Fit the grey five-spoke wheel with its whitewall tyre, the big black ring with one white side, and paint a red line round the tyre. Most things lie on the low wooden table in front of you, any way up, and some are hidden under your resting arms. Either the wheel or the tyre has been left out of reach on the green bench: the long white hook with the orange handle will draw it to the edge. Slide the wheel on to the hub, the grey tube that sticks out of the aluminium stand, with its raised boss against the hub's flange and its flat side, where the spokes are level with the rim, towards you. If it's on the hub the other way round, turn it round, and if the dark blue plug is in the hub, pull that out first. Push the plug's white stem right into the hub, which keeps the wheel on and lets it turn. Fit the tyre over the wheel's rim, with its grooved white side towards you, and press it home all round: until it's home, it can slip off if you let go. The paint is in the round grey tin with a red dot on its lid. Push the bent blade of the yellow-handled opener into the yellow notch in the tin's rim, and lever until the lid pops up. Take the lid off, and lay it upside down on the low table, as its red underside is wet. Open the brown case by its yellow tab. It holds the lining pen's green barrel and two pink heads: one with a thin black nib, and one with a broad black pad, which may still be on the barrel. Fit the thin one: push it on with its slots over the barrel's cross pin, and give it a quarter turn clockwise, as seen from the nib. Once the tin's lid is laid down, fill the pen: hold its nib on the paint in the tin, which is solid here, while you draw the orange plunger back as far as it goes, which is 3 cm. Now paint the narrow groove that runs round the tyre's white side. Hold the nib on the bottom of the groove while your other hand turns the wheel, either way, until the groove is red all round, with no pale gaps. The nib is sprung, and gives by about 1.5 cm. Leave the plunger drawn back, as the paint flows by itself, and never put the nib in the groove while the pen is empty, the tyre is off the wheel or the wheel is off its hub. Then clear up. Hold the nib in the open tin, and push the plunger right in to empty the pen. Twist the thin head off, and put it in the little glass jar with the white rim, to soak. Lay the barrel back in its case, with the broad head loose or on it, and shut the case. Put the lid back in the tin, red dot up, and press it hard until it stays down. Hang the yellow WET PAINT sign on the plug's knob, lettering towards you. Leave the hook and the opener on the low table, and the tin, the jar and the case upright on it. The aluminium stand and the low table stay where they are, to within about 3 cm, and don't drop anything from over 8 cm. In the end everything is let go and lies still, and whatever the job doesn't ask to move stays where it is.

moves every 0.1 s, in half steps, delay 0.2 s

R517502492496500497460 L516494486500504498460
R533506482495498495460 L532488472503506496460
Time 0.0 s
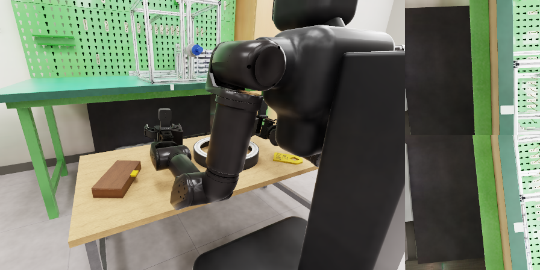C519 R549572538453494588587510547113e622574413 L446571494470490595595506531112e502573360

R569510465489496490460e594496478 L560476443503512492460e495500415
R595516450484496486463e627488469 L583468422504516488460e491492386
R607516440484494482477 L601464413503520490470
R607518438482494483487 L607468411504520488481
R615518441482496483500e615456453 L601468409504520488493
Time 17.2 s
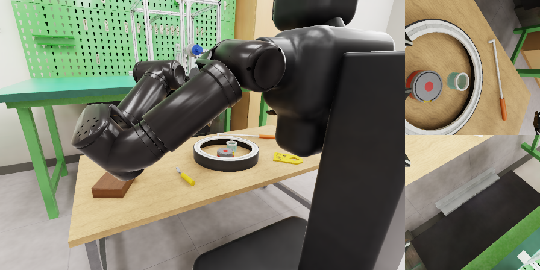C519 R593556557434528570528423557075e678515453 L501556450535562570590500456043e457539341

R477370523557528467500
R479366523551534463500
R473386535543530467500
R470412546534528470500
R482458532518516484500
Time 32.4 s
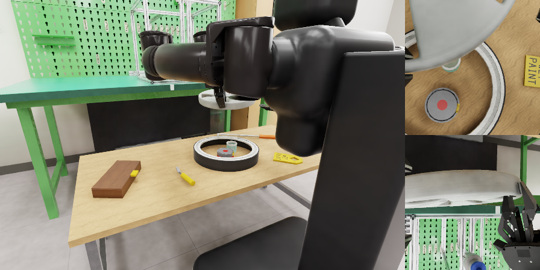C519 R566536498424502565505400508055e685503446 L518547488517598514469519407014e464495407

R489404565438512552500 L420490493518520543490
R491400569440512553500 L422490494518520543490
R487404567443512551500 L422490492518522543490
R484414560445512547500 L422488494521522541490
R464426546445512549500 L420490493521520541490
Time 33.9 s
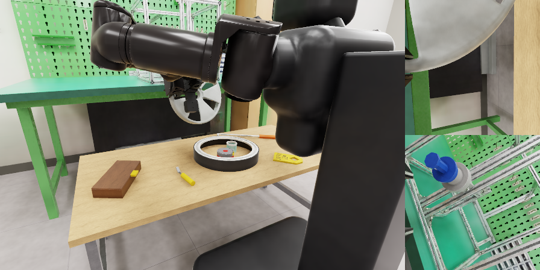C519 R517487518439512578569556546052e620534472 L458534489451541577414486452014e447490373

R426494494473504523500e431482491 L445500491511510526490
R466502499487502510500e479480505 L469502494506504513490
R484504498 L485506494
R490510497 L498504498
R494508499
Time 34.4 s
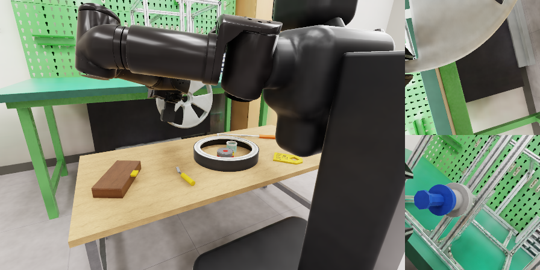C519 R502484517440516579557577528052e598534469 L448532488451525584413473458014e445493364

R494508499
R494508501
R494508501
R494508499
R494508499
R494508499
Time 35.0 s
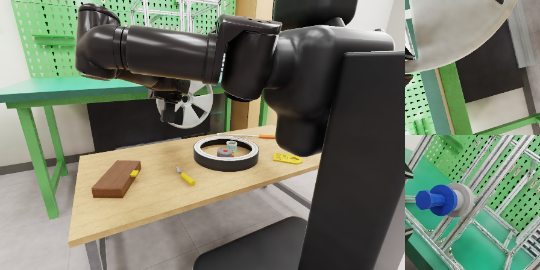C519 R502484517440516579557577528052e598534469 L448533488451525584413474458014e445493364

R494508499
R494508499
R496508501
R498506502
hold
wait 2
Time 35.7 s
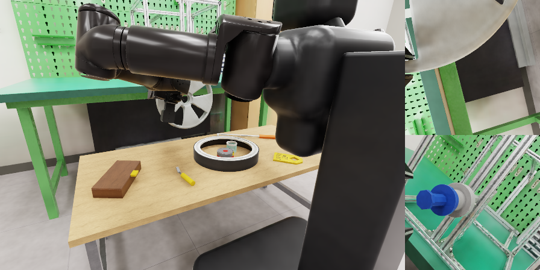C519 R502484518440516578557577528052e598533470 L448533488451525584413474457014e445493364

R488502511503498494500
R481502524506498489500
R475498537506500487500
R472496543506502487500e502444527
R474496541505502493500e505448525
R483494538
R483498534
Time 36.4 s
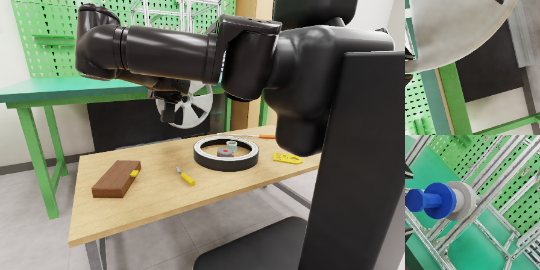C519 R495485526441518579564570532052e598526473 L448533488451525584413474457014e445493364

R483500536
R484498530e499470510
R486498526e503468510
R494494515500500498460
R499496504500500498460
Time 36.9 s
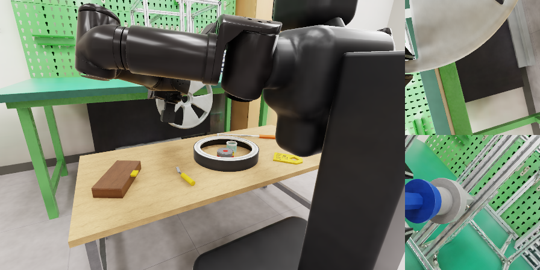C519 R491485534441518579564570532052e597520475 L448533488451525584413474457014e445493364

R500496500502500500471
R500498500500500500486
R502498500500500500486
R500498500500500500486
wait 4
R503500494
R505500491
R505498491
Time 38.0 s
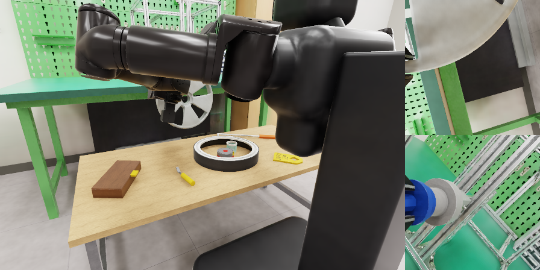C519 R491485534441519579565569532026e597518475 L448533488451525584413474457014e445493364

R506498489
R506500487e515492508
R506500489e517488508
R500500500
R500500500
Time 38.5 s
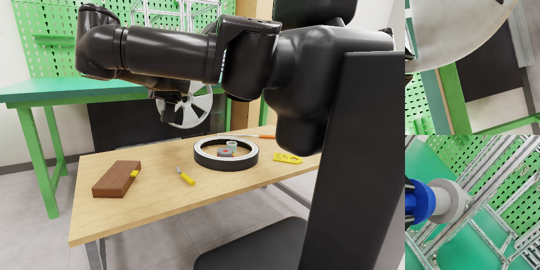C519 R492485532441519578564569532026e599518476 L448533488451525584413474457014e445493364

hold
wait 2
R503500494
R506500489
R506500489
R504498488
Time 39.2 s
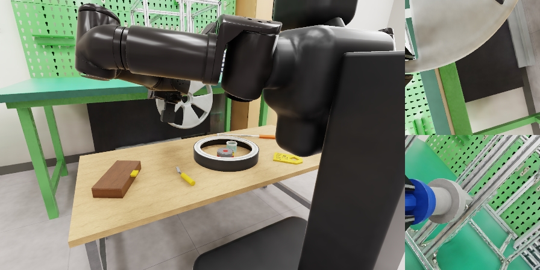C519 R493485532441519579565569532026e600517477 L448533488451525584413474457014e445493364

R506498487
R506498487e513492506
R506500487e513490506
R506498485
R504498486
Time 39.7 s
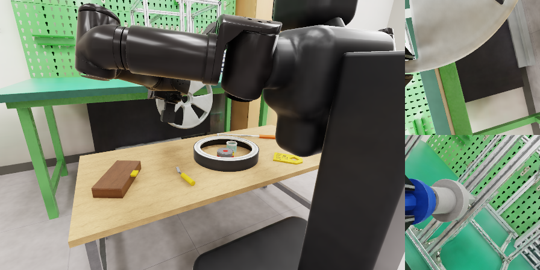C519 R494485529441519579565569532026e602517477 L448533488451525584413474457014e445493364

R504498488
R506498487
R506498487
R506498487
R506498487e511492506
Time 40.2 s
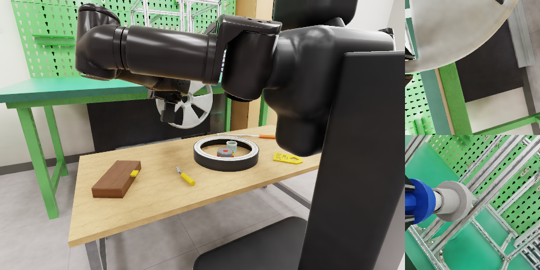C519 R496485526441519578565569532026e604517478 L448533488451525584413474457014e445493364

R504498488e511488506
R504498488
R506498485
R506498487
R504498486
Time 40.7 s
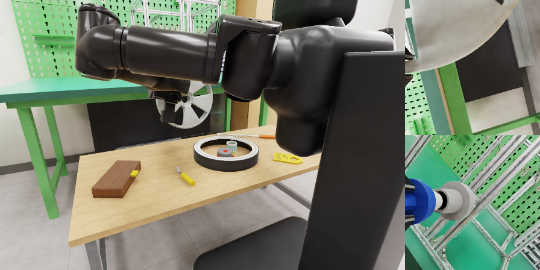C519 R497485523441519579565569532026e605516478 L448533488451525584413474457014e445493364

R506498487
R506498489
R503498496
Re506492503
hold
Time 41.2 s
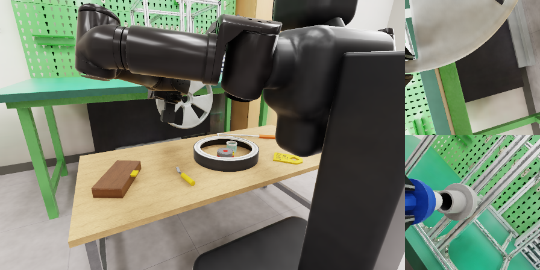C519 R498485520441519578565569532026e606516478 L448533488451525584413474457014e445493364

hold
R498496498
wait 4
R513502494509496493490
R526504489518492484490
R553506481537488469490 L509484507
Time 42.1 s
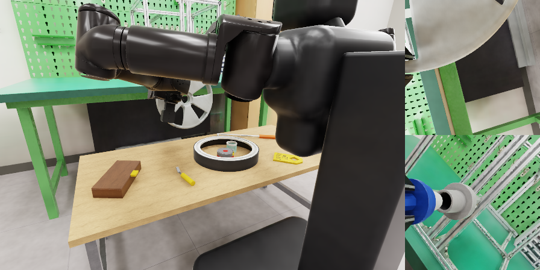C519 R499485520441518578565567534026e611514479 L448533488451525584413474457014e445493364

R568506471550482456490 L520470513
R579506468557480451490 L533448523
R579506468557482451490 L540438530
R579506468557482451490 L542432532
R579506466557480451490 L540432532
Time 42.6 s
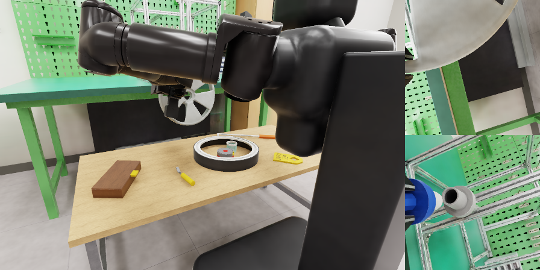C519 R515487514434509574575520564026e634508479 L453526491451526583413474457014e446489368

R583506469557482451490e604468465 L531440526
R581506468557482451490e599472457 L527448522
R579504468557482453490 L513470512
R583504471557482453490 L503484506
R581508468557482453490 L498496502
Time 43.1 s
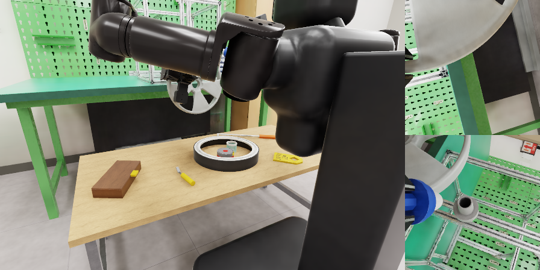C519 R535490505423505564555454569026e660499470 L461515496452525584413474458014e448484374

R581508468557484453490
R562508476541488465490
R543508484528492475490
R521504493514496488490
R508502499
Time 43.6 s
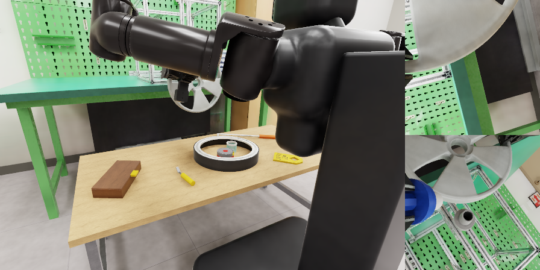C519 R551492499417509555523415547026e679495455 L461514496451525584413474458014e448483375

hold
hold
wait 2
L503478506
L507458511
L513420522505502505490
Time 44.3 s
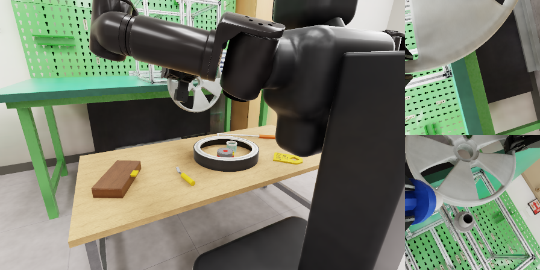C519 R552492499417509555521414546026e681495452 L461514497451526583413474458014e449482375

L518398529507502507490
L520384531507502505490
L520382531507504505490
L518386531507502507490
L516390530505502507490e525466528
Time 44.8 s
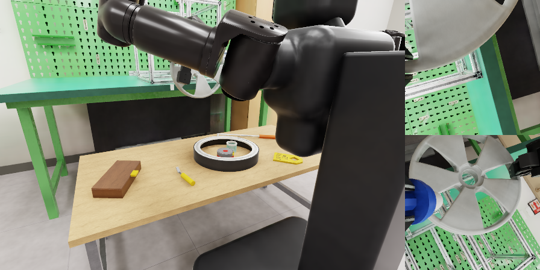C519 R552492499417509555521414546026e681495452 L465491503452521585414472458014e453474380

L505422537e520482529
L492452541
L483488540
L479500536
L485506520
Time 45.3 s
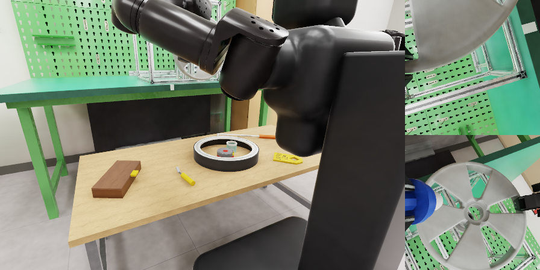C519 R552492499417509555521414546026e681495452 L466474512452517586414470459014e458467386

L493506507
L498506502
L498506500
L498504500
L498504502
L498506502
L498504500
L498504500
L500504500
L500504500
L500506500
L498506500
L500504500
L500504500
L498504500
L498504500
L500504500
L500504500
L498504500
L498504500
L500504500
L500504500
L500504500
L498504500
L497506506
L494506511
L494506511
L492504511
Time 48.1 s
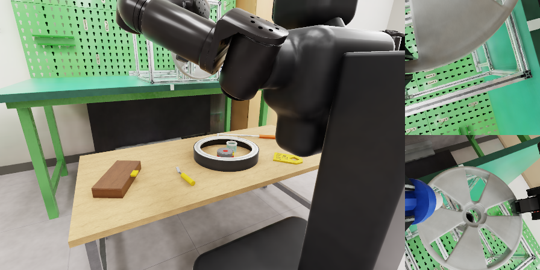C519 R552492499417509555521414546026e681495452 L464474515452518586414470458014e459467388

L492502513
L492502511
L492504511
L492504513
L492504513
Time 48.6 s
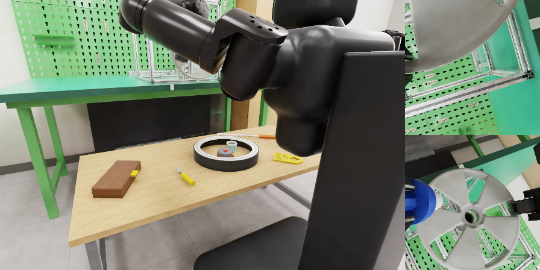C519 R552492499417509555521414546026e681495452 L463474518452518586414470458014e460467390

L490502513
L490504515
L488504513
L490504513
L488504513
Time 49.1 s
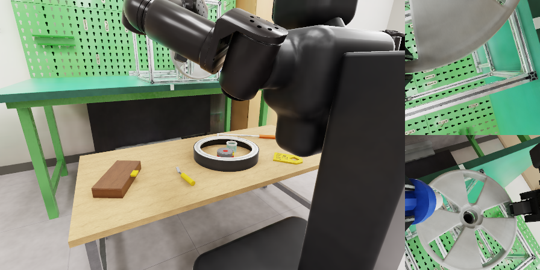C519 R552492499417509555521414546026e681495452 L462474521452518586414470459014e462467392

L490504513
L490504513
L488504513
L491504509
L491504509
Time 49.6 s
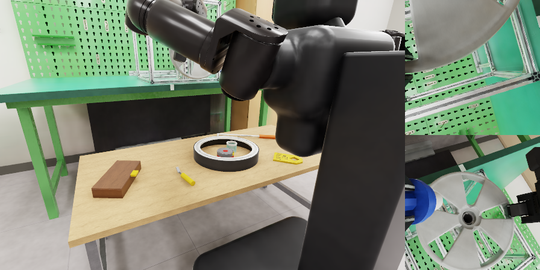C519 R552492499417509555521414546026e681495452 L460474524453518586414470459014e463467394

L488504513
L488504513
L488504511
L491504507
L494504503
